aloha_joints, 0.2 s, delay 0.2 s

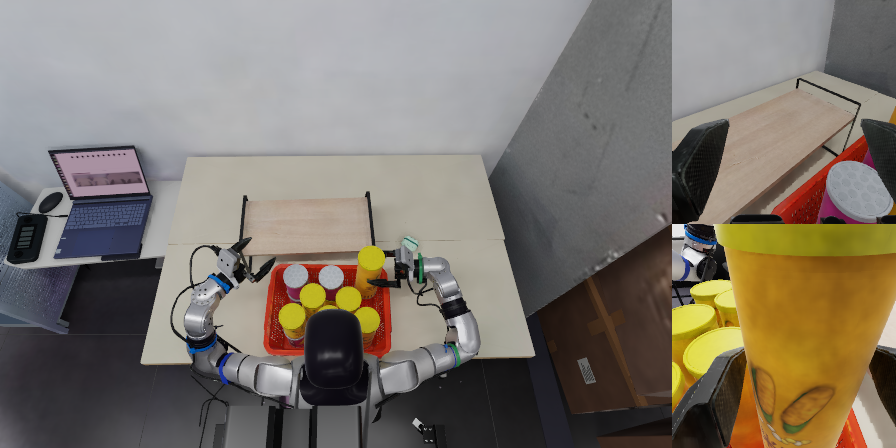R joints -39 -73 15 -3 71 18 70, 271 -101 247, 7 99 -14, 100 -8 -2, 67. L joints -32 66 41 -19 -75 69 -31, 297 185 320, 74 -67 -8, -67 -74 0, 81. Camera -129 11 1174, 50 -2 -86, -3 -100 1
[-0.551, 1.156, 0.708, -0.336, -1.307, 1.208, -0.547, 0.99, -0.684, -1.276, 0.258, -0.052, 1.234, 0.319, 1.218, 0.82]

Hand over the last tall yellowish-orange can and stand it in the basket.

[-0.403, 1.207, 0.805, -0.238, -1.137, 1.136, -0.762, 1.00, -0.611, -1.253, 0.258, -0.070, 1.190, 0.242, 1.227, 0.66]
